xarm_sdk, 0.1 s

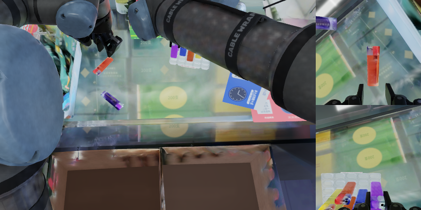R 628 -90 91, 0 0 -100, 21 98 0, 22. L 629 125 61, 1 0 -100, 61 79 0, 35. Camera 75 -6 751, 46 -3 -89, -4 -100 1
right.set_servo_cartesian([628.3, -90.0, 90.9, -180.0, 0.2, 167.7])
right.set_gripper_position(213)
left.set_servo_cartesian([629.0, 125.2, 61.2, 179.8, 0.4, 142.1])
left.set_gripper_position(340)

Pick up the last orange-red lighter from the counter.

right.set_gripper_position(1)
left.set_servo_cartesian([628.3, 125.3, 59.2, 179.9, 0.4, 142.2])
left.set_gripper_position(342)
